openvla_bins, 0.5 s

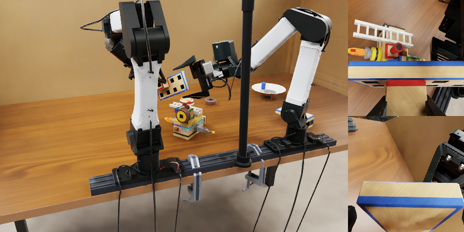R 25 -111 1021, -90 30 -33, -31 -95 0, 95. L -48 -113 1020, 67 52 53, 72 -25 -65, 31. Camera 517, -1 -92 -40

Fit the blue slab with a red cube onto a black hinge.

128 128 128 128 128 127 142 128 128 128 128 128 128 0
